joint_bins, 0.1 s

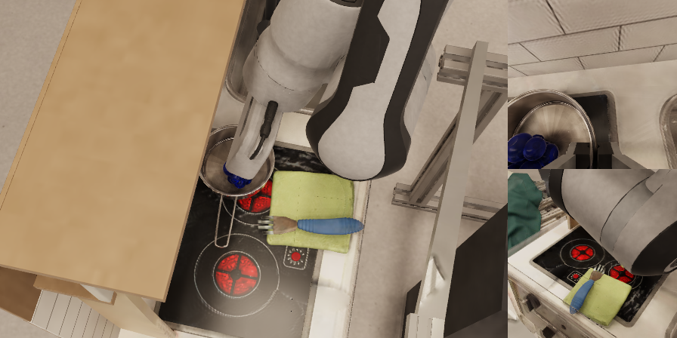R joints -46 34 21 -152 -17 197 35, 419 -95 64, 31 15 -94, -3 -98 -17, 6. Camera 332 261 808, 8 -37 -92, -98 -21 0

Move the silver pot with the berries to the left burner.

136 128 127 126 131 132 130 0
